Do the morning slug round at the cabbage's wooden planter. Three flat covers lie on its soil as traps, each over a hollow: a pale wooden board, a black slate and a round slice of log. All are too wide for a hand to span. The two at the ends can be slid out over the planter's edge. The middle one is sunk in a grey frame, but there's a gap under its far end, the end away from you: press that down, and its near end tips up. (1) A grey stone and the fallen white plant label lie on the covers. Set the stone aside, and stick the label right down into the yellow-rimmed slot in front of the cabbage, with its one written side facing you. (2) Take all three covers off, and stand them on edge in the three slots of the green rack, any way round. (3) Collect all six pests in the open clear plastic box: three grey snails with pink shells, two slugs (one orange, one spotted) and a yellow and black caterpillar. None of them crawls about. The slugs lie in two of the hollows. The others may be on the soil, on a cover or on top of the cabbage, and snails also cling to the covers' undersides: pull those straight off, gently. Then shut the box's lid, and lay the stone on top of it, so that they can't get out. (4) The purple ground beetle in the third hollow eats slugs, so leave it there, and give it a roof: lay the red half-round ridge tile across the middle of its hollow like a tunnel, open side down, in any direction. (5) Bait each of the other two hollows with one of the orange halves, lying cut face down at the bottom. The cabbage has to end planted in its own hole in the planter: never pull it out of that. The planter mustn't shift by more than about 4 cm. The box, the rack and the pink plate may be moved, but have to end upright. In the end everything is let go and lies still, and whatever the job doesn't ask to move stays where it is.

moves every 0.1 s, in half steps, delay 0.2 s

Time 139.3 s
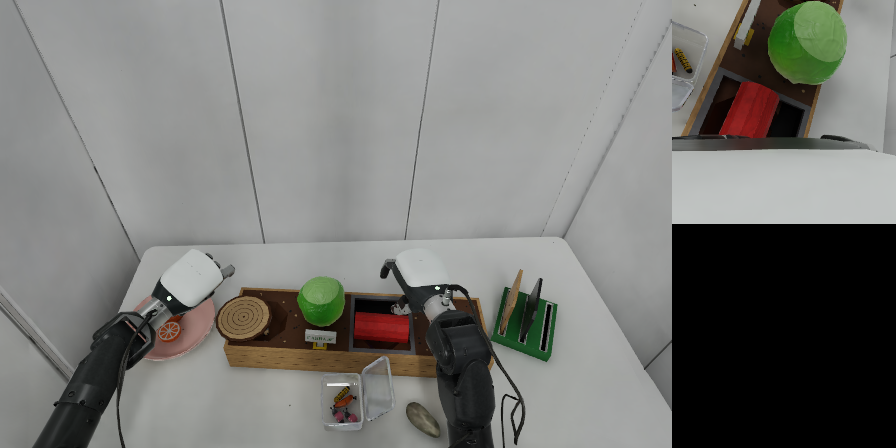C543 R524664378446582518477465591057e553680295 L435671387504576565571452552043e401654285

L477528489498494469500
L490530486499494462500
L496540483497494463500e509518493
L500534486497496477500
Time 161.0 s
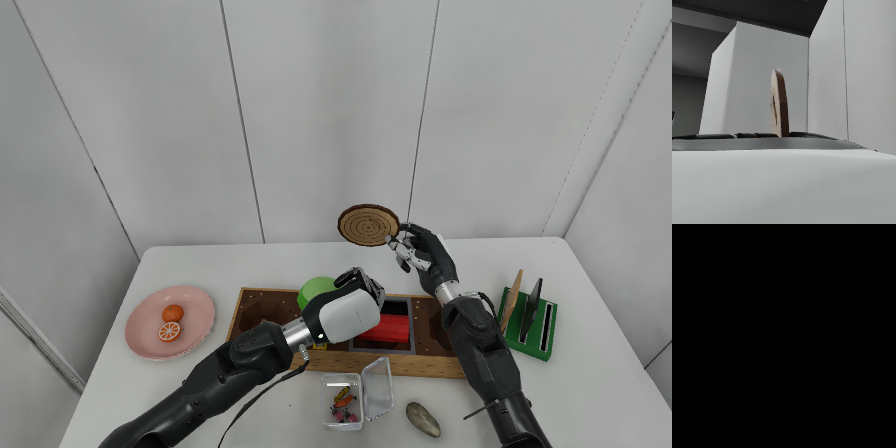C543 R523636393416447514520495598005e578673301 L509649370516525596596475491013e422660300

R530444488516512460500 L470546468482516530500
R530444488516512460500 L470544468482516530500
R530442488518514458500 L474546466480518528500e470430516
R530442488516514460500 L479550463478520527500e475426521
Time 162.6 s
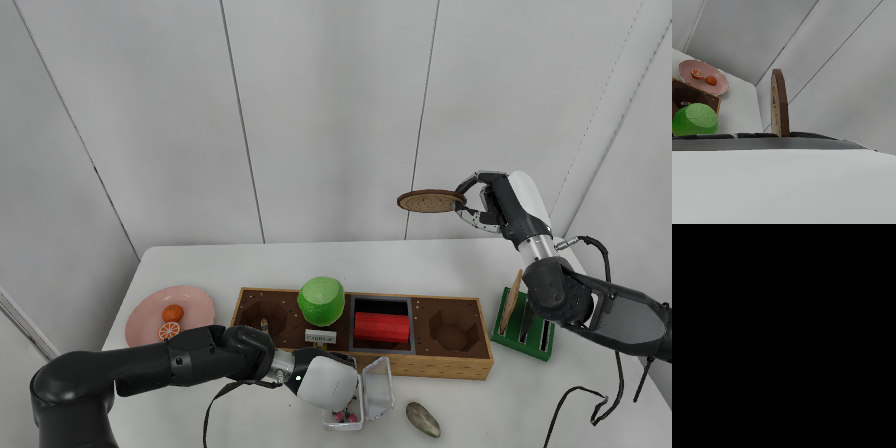C543 R551611387411526538516441579005e623605302 L497693345515576563587519455013e413629310

R560510488513504463500 L506492501
R562508488513504463500 L506494499e510470514
R560512488513504463500e517468462 L506496499e514464516
R560510488513504465500e515468464 L504492503
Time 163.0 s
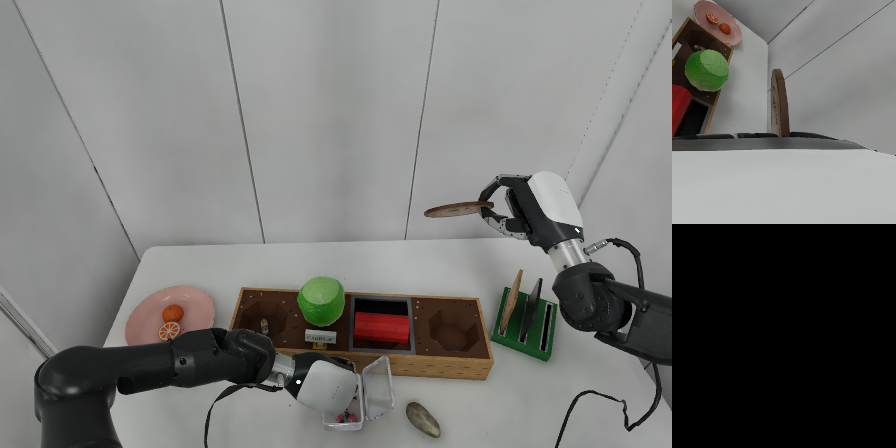C543 R562612385421544542500431572005e627599295 L497694345515577562587519455013e414627312

R562508490515504464500 L506490503
R566506491515504464500 L506494501
R566510491513504463500 L506496499e513478510
R566520491511502463500 L506496499e514474512
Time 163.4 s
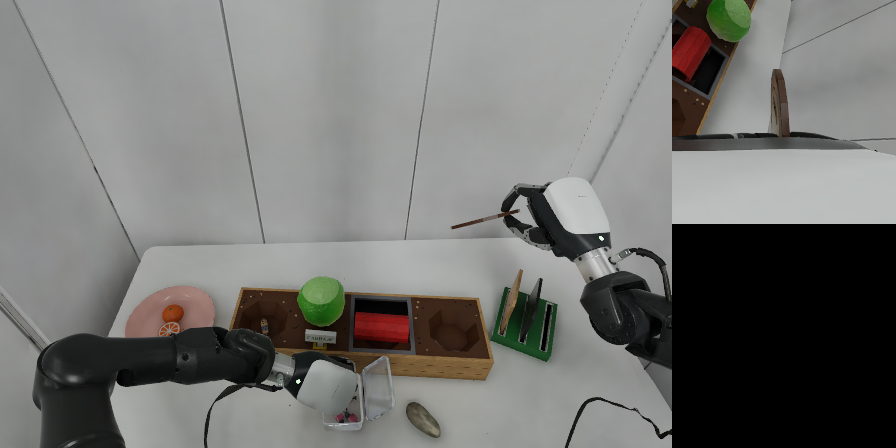C543 R572615383434558548482426564005e631595288 L496694346515576563587520455013e416623313

R564526491509500463500 L506494501
R564542491507498463500 L508492501
R562552492505498462500 L506494501
R555562493503496464500 L506496499
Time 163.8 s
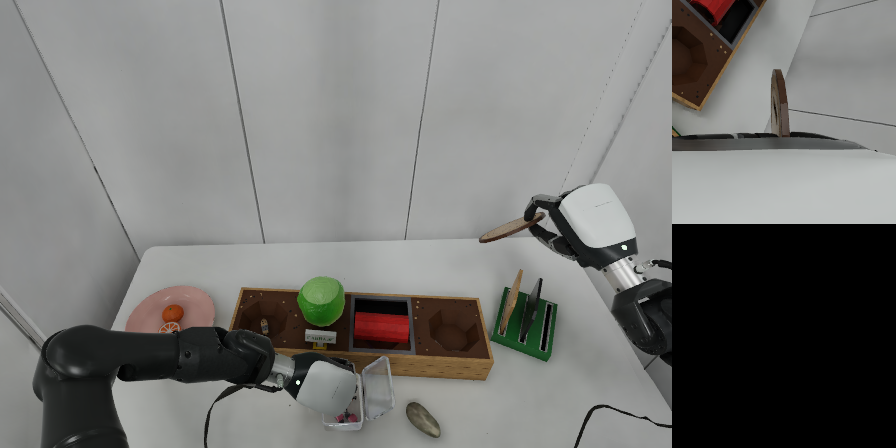C543 R583618381451569553461428557005e634594282 L496694346515577563587520455013e417620314

R551570493501494466500 L506496499e509484507
R537550495499496478500 L506496499e511484508
R537550497499496478500 L506494501
R539556495500492470500 L506492501
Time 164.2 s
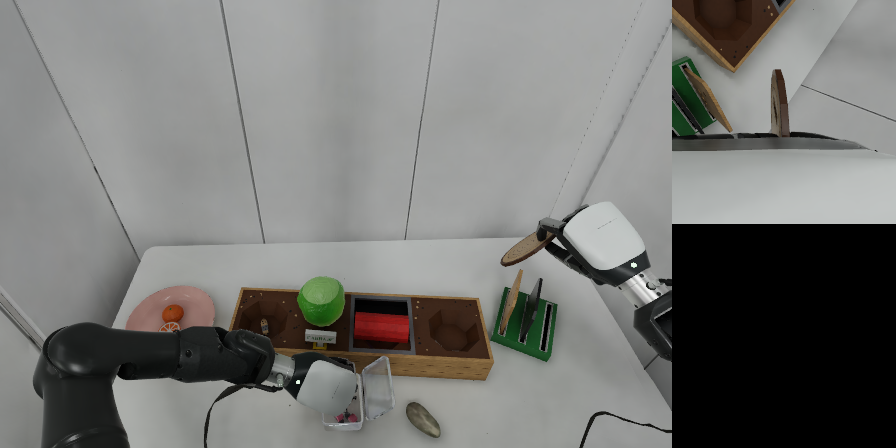C543 R592629379465577554443437553005e635595280 L496694345515577562587519455013e417619315

R531544496499496478500 L506494499
R533550496499496478500 L506496499
R533558494500490470500 L504496499
R529546498499494478500 L506496499
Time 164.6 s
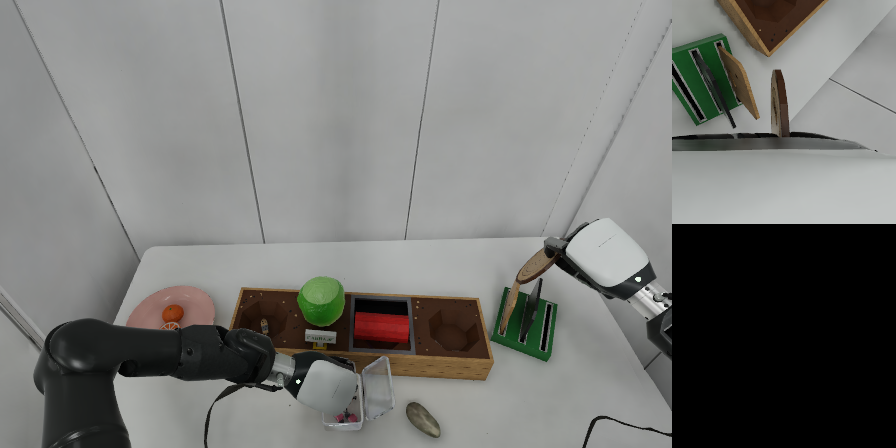C543 R598638378477581553431448550005e635596281 L497694346515576563587520455013e418618315

R533550496499496478500e504520503 L506496499
R533556494502492470500e503524505 L506496499
R527544498501494480500 L504496499e507490505
R531550496499496478500 L504496499e507490505
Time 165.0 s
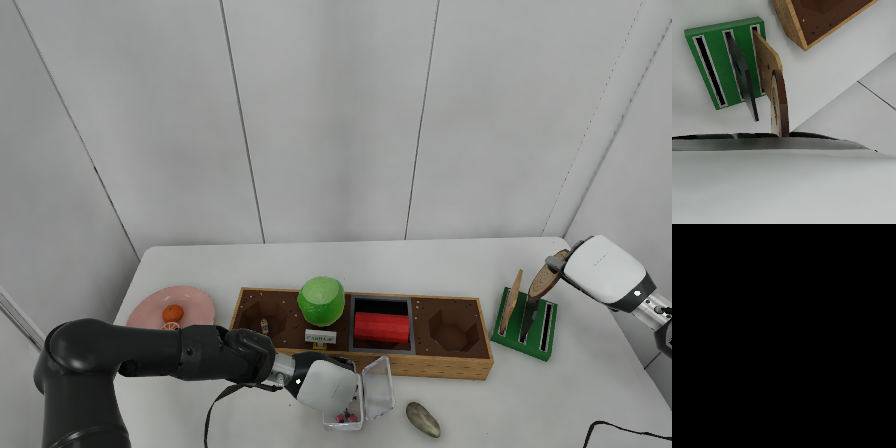C543 R603647377489584553419461545005e635598282 L497694346515576563587520455013e418618315

R535558495500492470500 L504496501
R527546498499494476500 L506496499
R527560494496498481500 L504498499
R521552497500498484500
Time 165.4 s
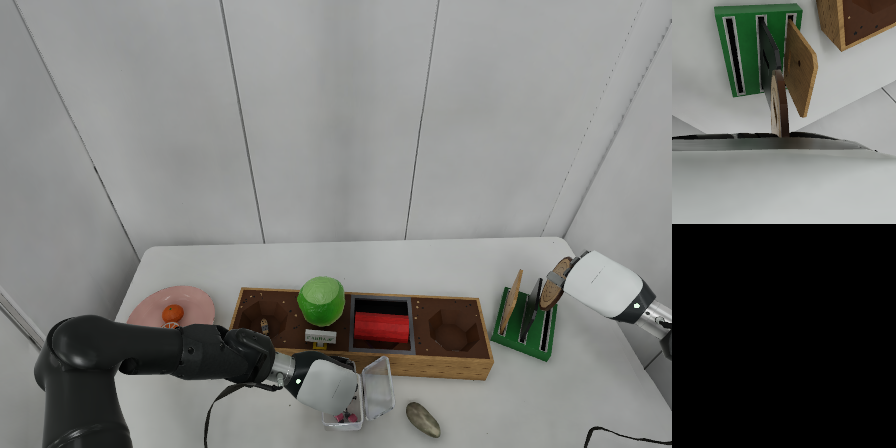C543 R609655376500584555412474539005e635601283 L497694346515576563587519455013e419617316

R518548498500496486500
R514542498500496488500e504530501
R510528499499498492500e505526495
R508522501
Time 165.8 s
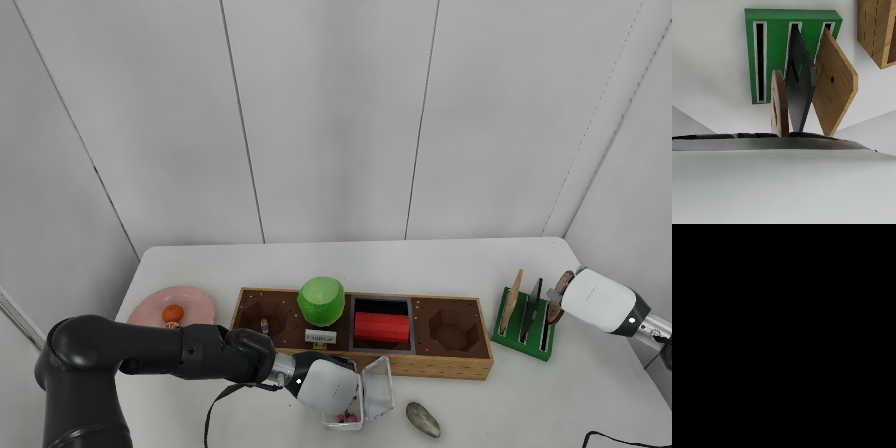C543 R612664375508584554408484537005e634604286 L497694346515576563587519455013e419616316

R506522501
R502522500
R498518502
R500518500
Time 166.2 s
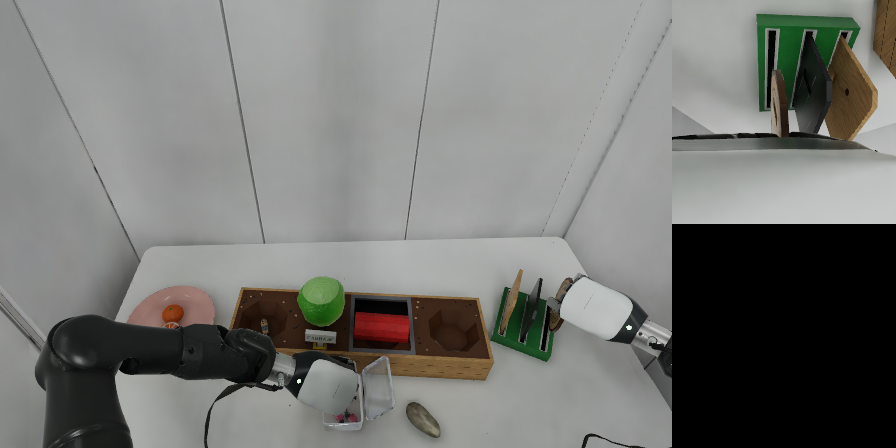C543 R614669375510584553408487537005e635608285 L497694346516576562587519455013e419617316

R502516502e503522494
R502514502e505524493
R502510502
R504508499
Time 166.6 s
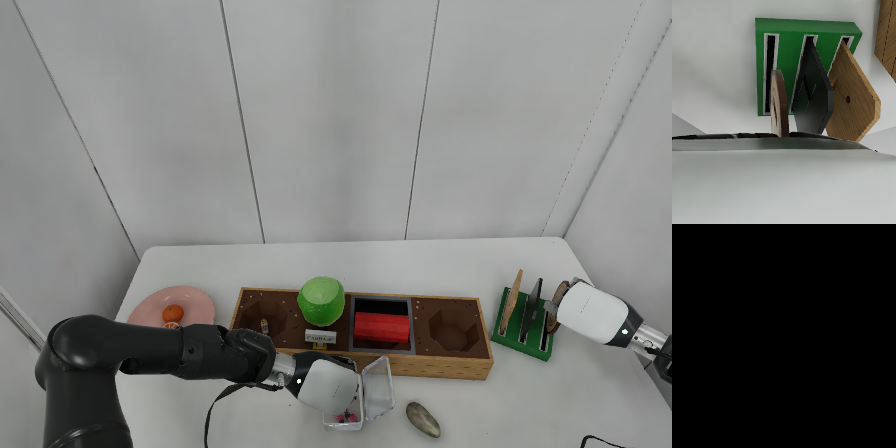C543 R613672375509584554408487536005e634611286 L497694346516577562587519455013e419617316

R502504500
hold
hold
hold
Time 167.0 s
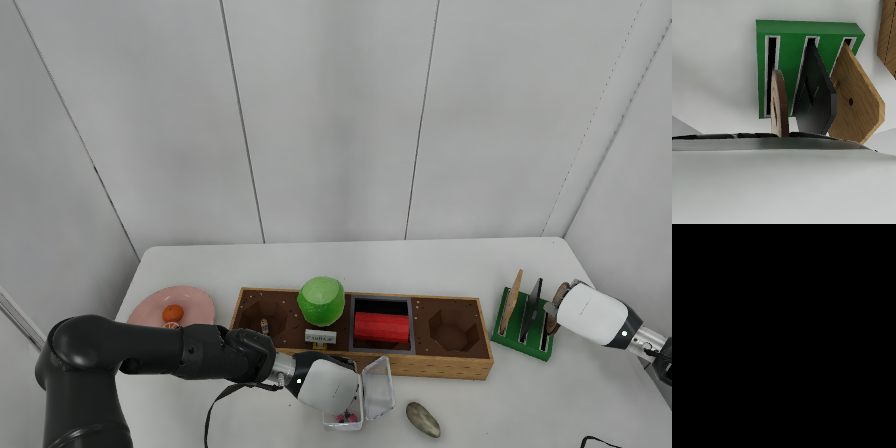C543 R614673375509584554408486537005e635613285 L497694346516577562587519455013e419617316

hold
R498514500498500498500 L507508495
R498526500 L514514490
R498534500 L511512491500500500516
R500534500 L505510495498500500516
R500536498 L498506498500500502508
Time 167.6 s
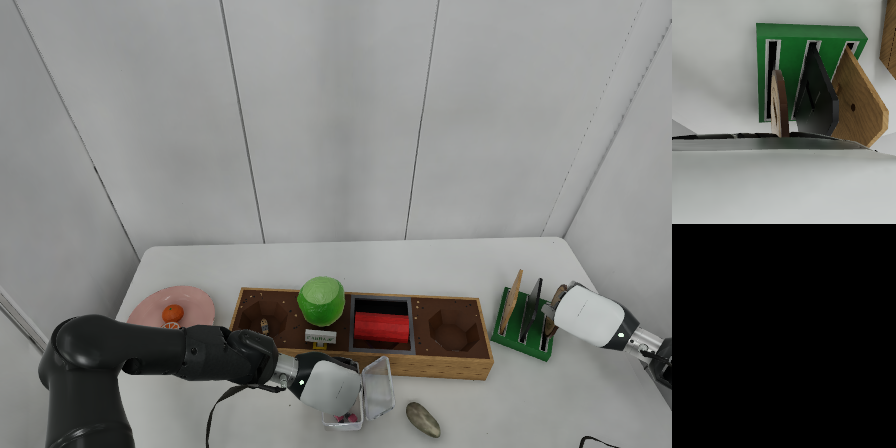C543 R613675375510584553408487537005e634614286 L499694345516576563587518455013e420617316

R500540498e498538498 L498504500
R500526498e501530492 L498486500
R502512498 L498470502
R500506498 L498460502
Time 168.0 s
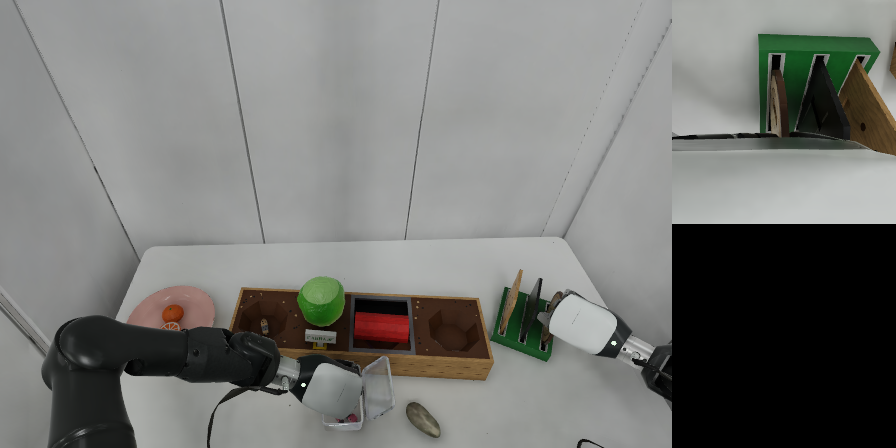C543 R614681375510584554408488537005e634619287 L499695344516577562587518454017e420617316

R500504500 L495458507
R500504498 L495464507
R500504498 L495472507
R500504498 L495482505
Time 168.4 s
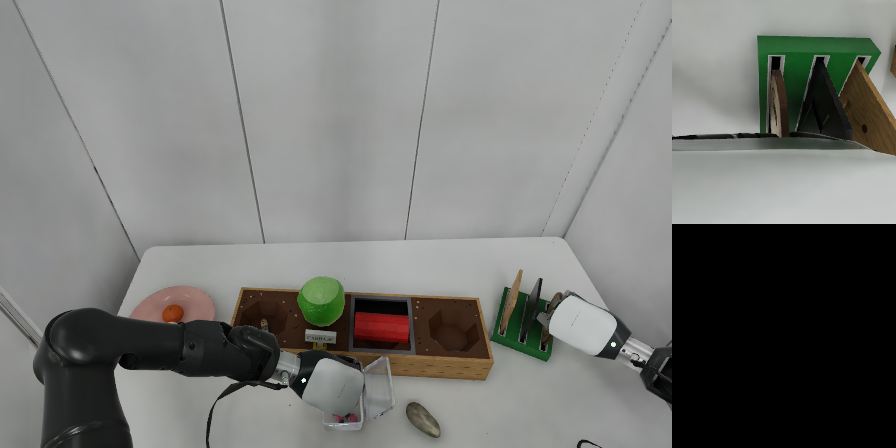C543 R614682376510584554408487537005e634621286 L500689343517577561587518454018e420613316

R500504498e506512489 L493486505
R500504498e506512487 L494488503
R500504498 L493484505
R500504498 L493482505
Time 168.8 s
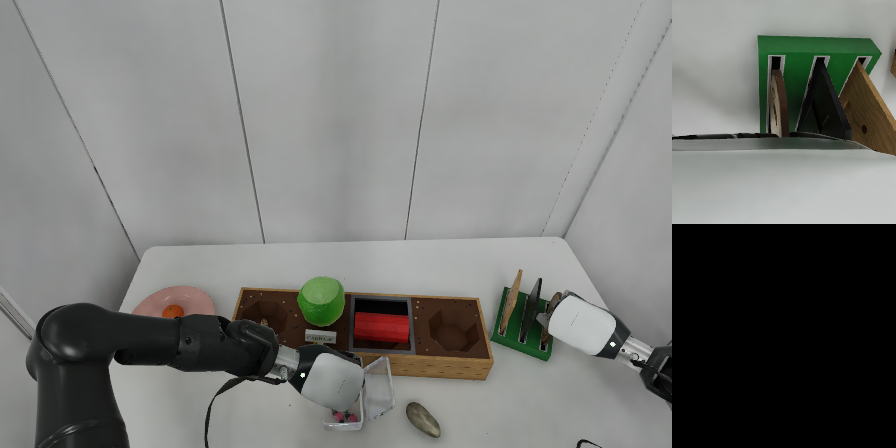C543 R613682376510584554408488537005e634621286 L499685344517577562587518454018e419610316

R500504498 L493482505e500474498
R500504498 L494488503e502480500
R500504498 L495494503
R500504498
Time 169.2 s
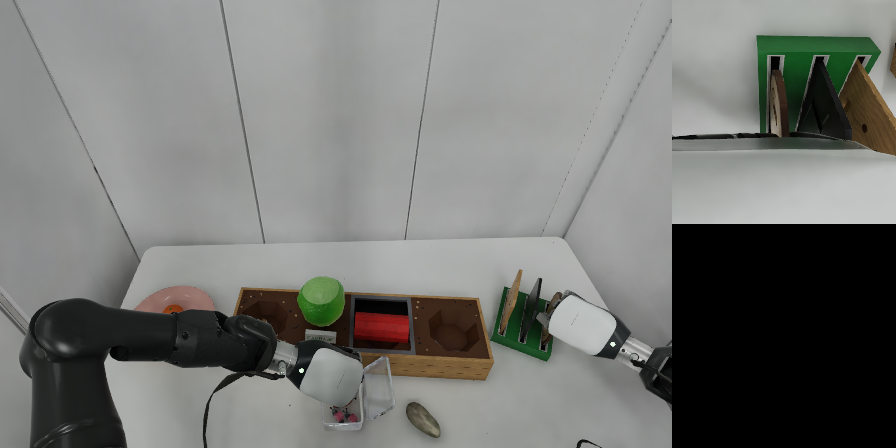C543 R614682376510584554408487537005e634622285 L499682344516577562587519454018e419608316

R500504498
R500504498
hold
R500502498498500498516 L488484511496492497509
R500502498498500498516 L479470519492484497509
R500502498498502500510 L466454530490478497506
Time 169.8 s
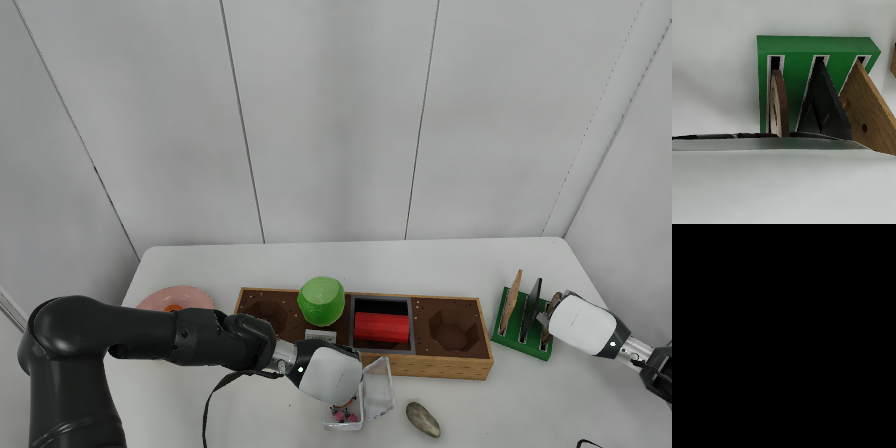C543 R614682376510584554408487537005e634622285 L499682344516577562587518455019e418606315

R498498500 L459442537491474495500
R498496500 L465452536494478497500
R498474488 L456452540494474497500e484456482
R495452475 L447450545488468496500e485452480
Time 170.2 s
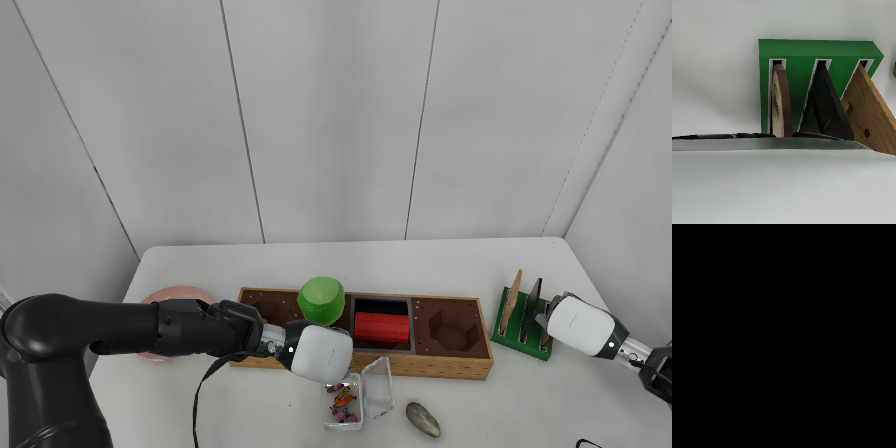C543 R614683375511584553408489537010e635622285 L493674349510582557594512467023e415601313

R498440471e525462453 L440452556490468497500
R499436478e520466456 L437458560492468497500
R498452486 L452474542494478497500
R501478490 L450488542492478497500
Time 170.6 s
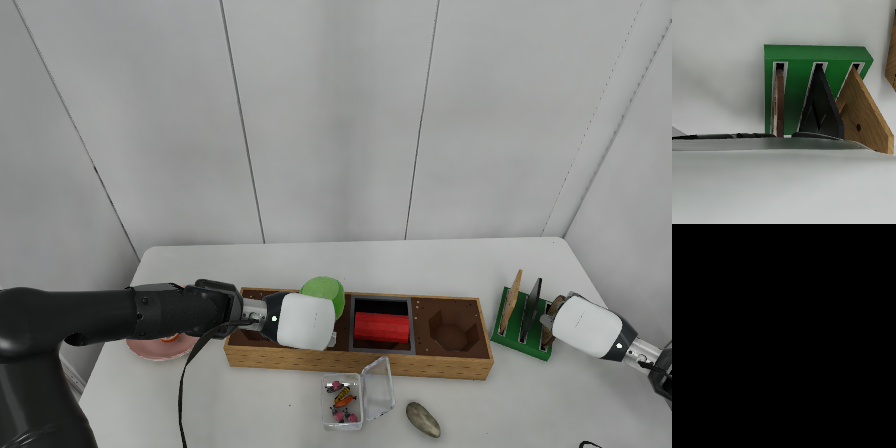C543 R613676371511585552408489538010e637617280 L485666356502586551599506485023e412595310

R501490496 L445494545488474496500e502484498
R500494500 L450498544490476497500e508482501
R500496500 L449506546492476499500
R500496500 L449510548490474497500
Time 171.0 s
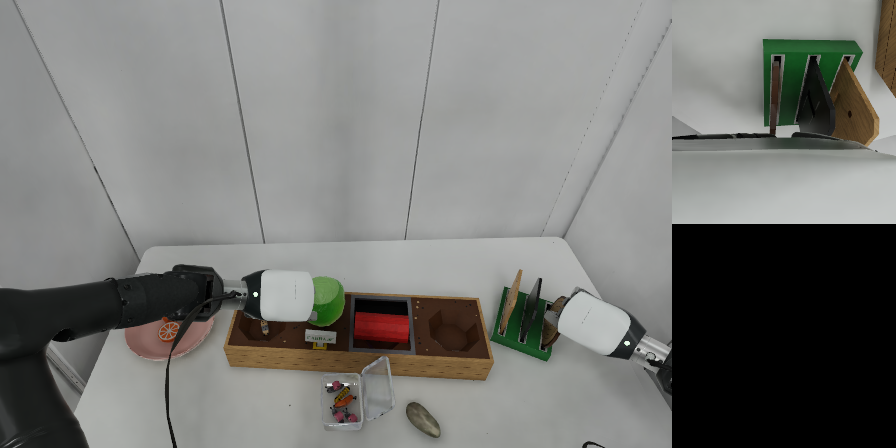C543 R612673370511585552408488538010e638615277 L475664364497589545600503502023e410593308

R502496500 L461514537492480497500
R500494500 L459530533488478496500
R500494500 L459544531484474496500e518518517
R500494500 L464540527488478498500e520510517
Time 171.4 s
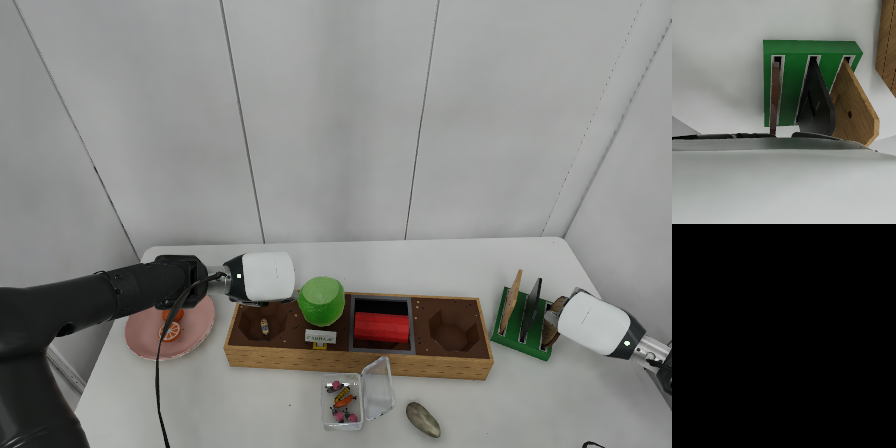C543 R612673370511585552408488538010e638615277 L467664373493592540598500517023e411593308

R502496500 L471540522492484501500
R502496500 L483534520492486497500
R502494500 L483534518492486497500
R500494500 L482534512492488499500
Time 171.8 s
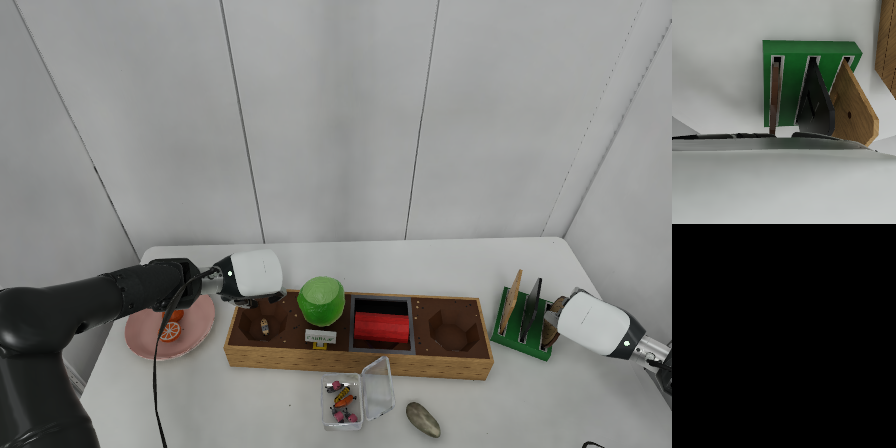C543 R612673370511585552408488538010e638615277 L460671378490594531595500532023e413596311

R500494500 L489528507494492499500
R502494500e503508492 L491524505494492499500e515506510
R502494500e503508492 L492522503494492499500e517502510
R504496501 L493518505496496501500
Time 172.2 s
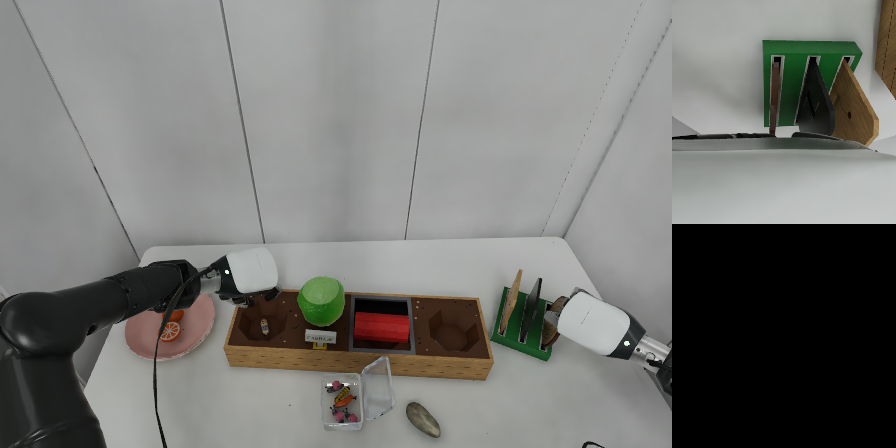C543 R612673370511585552408489537010e638615277 L457675381490596527592498539023e414600312

L497510508498496500500
L497510510498494500500
R500496500 L495514505496494499500
R500494500 L495514503
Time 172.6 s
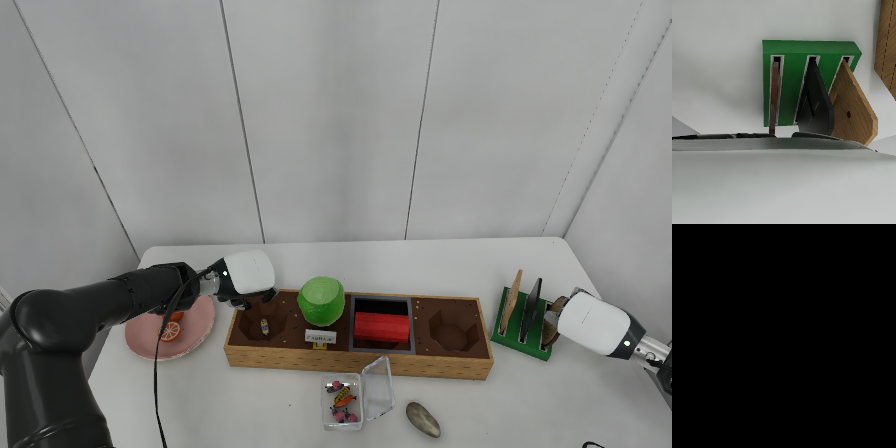C543 R612672370510585552408488537010e639616276 L455678382489596525590499543023e416600313

R502496500 L498512498
R502496500 L502508498
R502496500 L502504498
R502496500 L502504498
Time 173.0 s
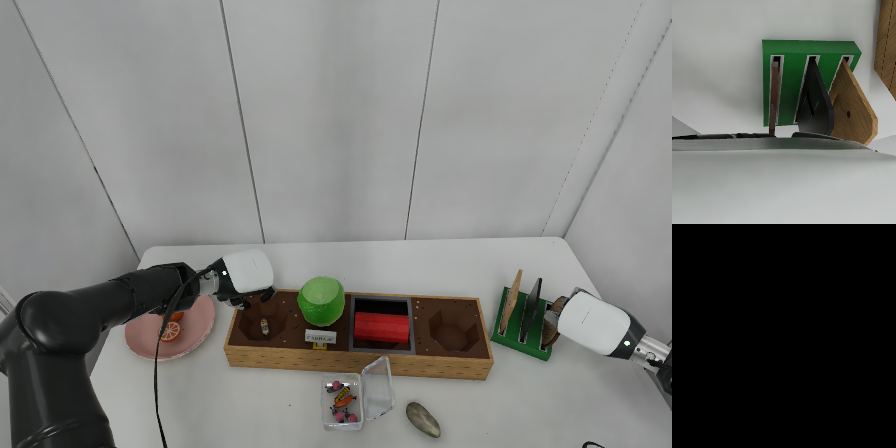C543 R612672370510585552408488537010e639616276 L454679383489596524589499545023e416602314

R502496500 L502504498
R502496500 L502504498
R502496500 L503504496
R502496500 L503502496
R502496500 L500502498
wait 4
L510516483
L519530466
L522546461
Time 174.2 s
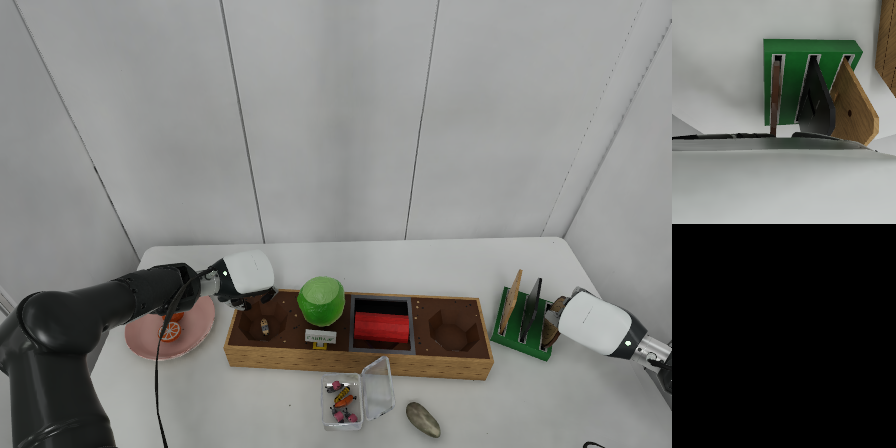C543 R613672370511585552408488538010e639616276 L454679383489597524589500545023e416602314

L517554464
L505548480
L501540490
L499526496
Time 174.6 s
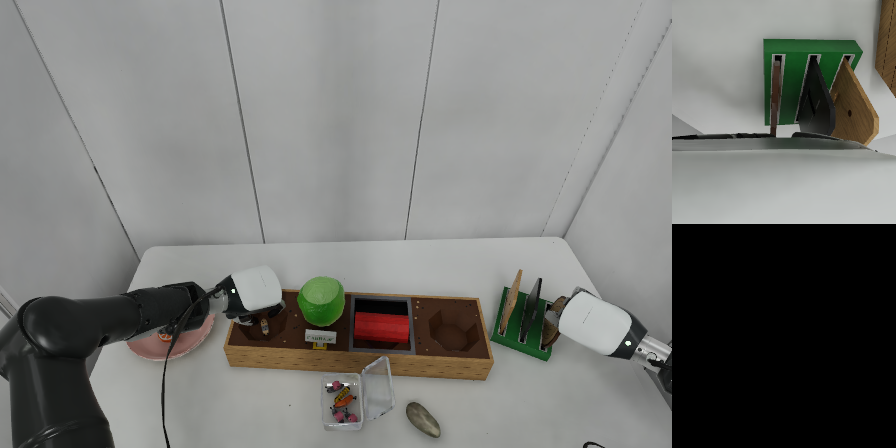C543 R613672370511585552408488538011e639616276 L458687377489597523589499545023e415604314

L500516500
L500510502502502500496
L498508502
L498508502500500500491
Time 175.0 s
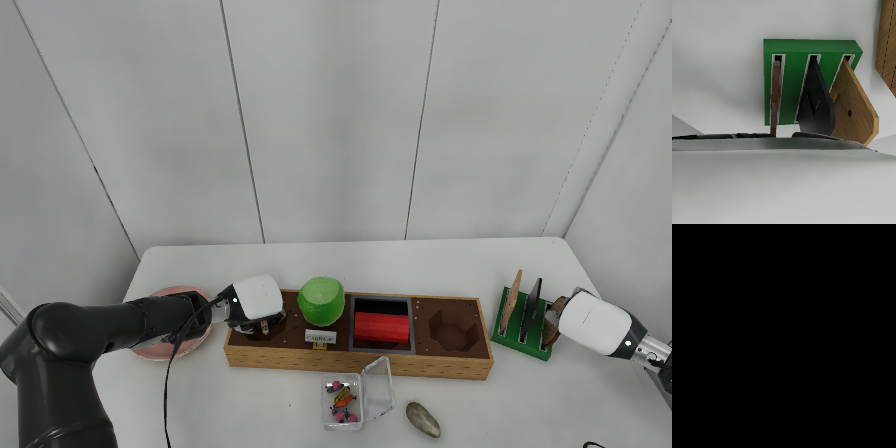C543 R613672370511585552408488538011e639616276 L458691376489597522589500545023e416608314

L496508501500500500495
L498508500500500500491
L498506500500500500492
L500506498500500502494
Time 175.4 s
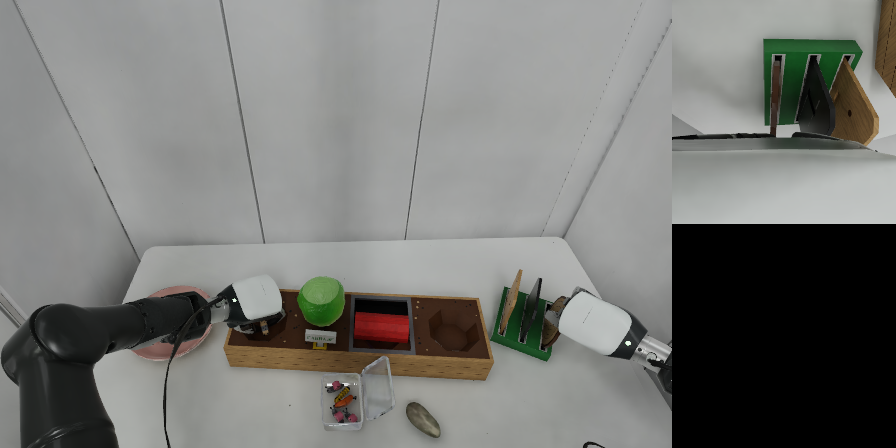C543 R613672370511585552408488538011e639616276 L458692377489597523589499545017e416608314

L500504498500502502495
L500504498502502500495
L500502498500500500495
L500486498500500502505
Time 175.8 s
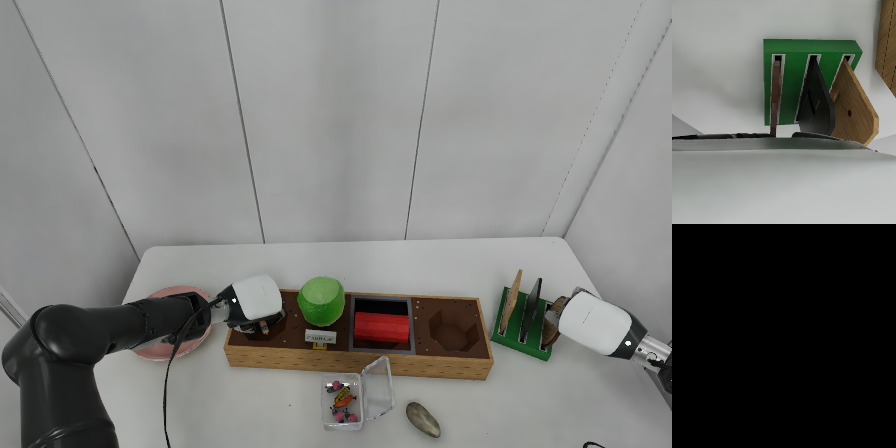C543 R613672370511585552408488538011e639616276 L458692377489597523589499545014e416609314

L500470498
L500448498
L497428506
L495428507
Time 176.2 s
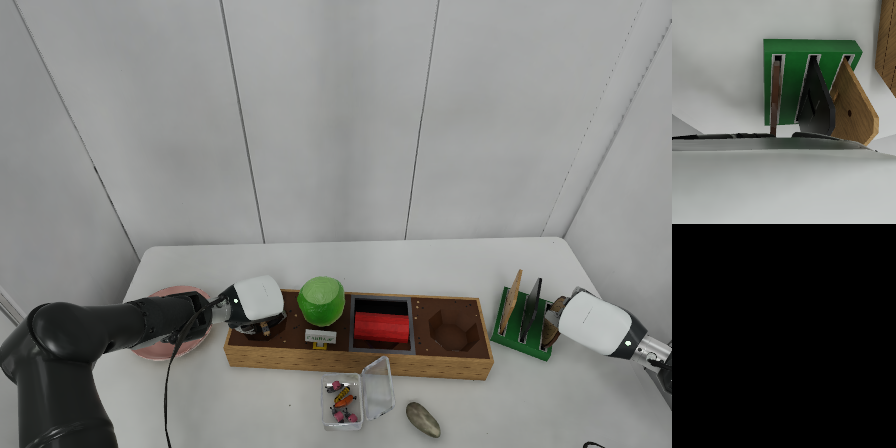C543 R613672370511585552408488538011e639616276 L458690376489597522590500545014e415607314

L495436507
L497460506
L497480504
L498494502
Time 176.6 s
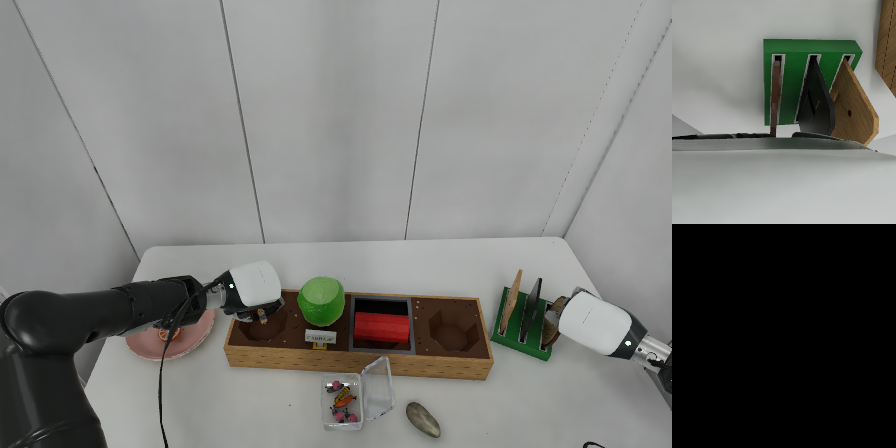C543 R613672370511585552408488538011e639616276 L458680376489597522589500545014e414599312

hold
hold
L495492493508498501500
L492486485516494502500
L489476474524490505500
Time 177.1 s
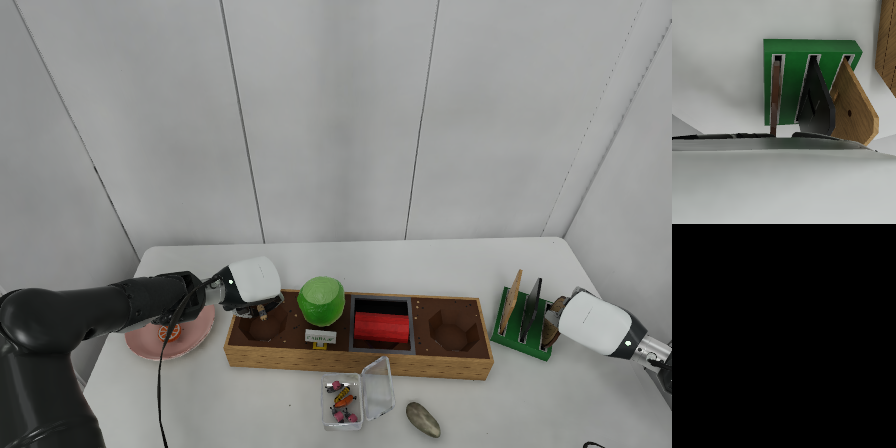C543 R613672370511585552408488538011e639616276 L458678377489597524589499545013e413597311

L486470468529488506500
L501468450532488504500
L515472431528490500500
L518484440516494498500e421576441
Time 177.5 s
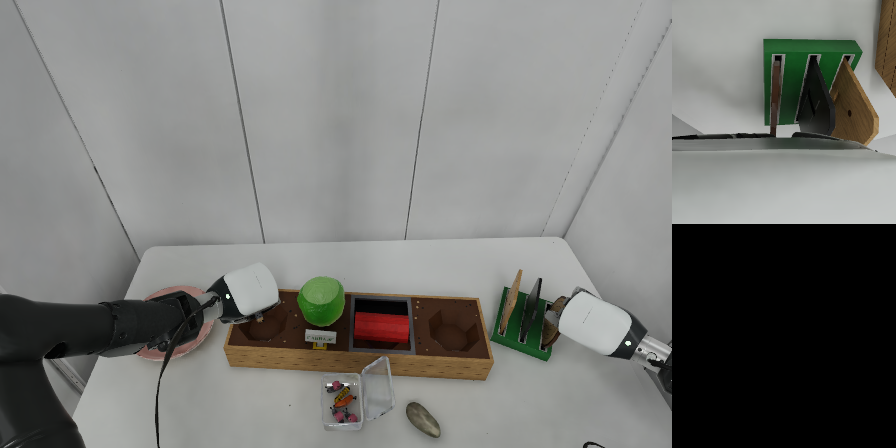C543 R613672370511585552408488538011e639616276 L457674372483590539586494551013e407596306

L518502440503494490500e431598444
L511524437497492494500
L528528425495498491500
L545530425492498487500
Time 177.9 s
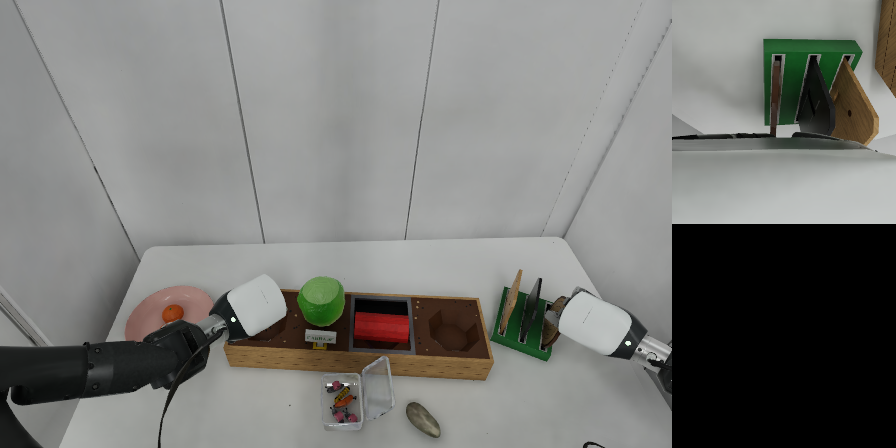C543 R613672370511585552408488538011e639616276 L462668363482584551585487551013e397607298

L552532432490496486500e494618473
L555536435488496486500
L565546438482492481500
L572548447479486477500e547654482
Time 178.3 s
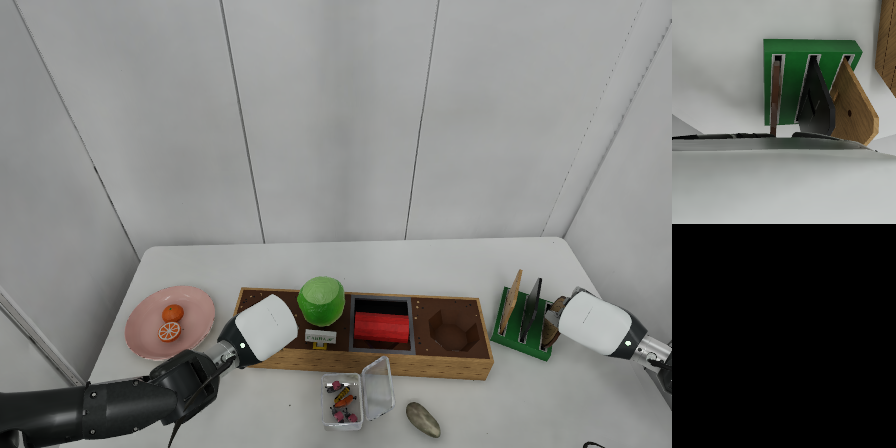C543 R613672370511585552408488538011e639616276 L470670353485585550583483554013e394625293

L564538460483488477500e549632482
L566546463481486477500
L567546471479480477500
L574542476477476473500
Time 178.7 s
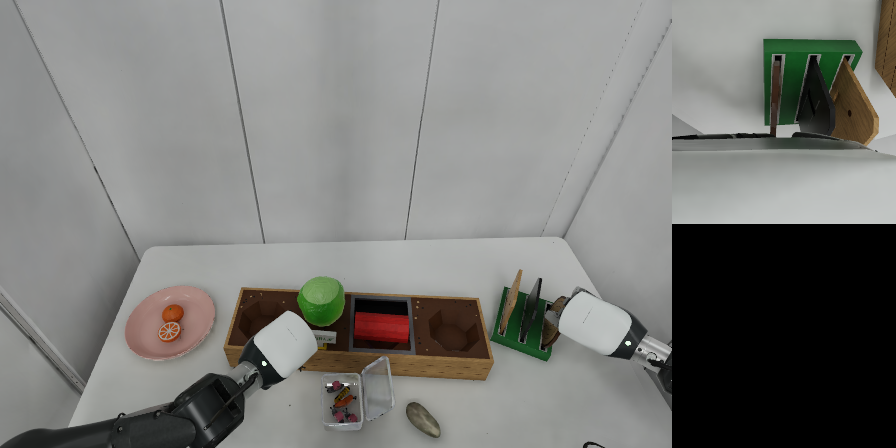C543 R613672370511585552408488538011e639616276 L479676346491591541575480562013e401648290

L580544473476478470500
L580546473476478470500
L578544474476476470500e624608448
L557528480485486480500e593576454
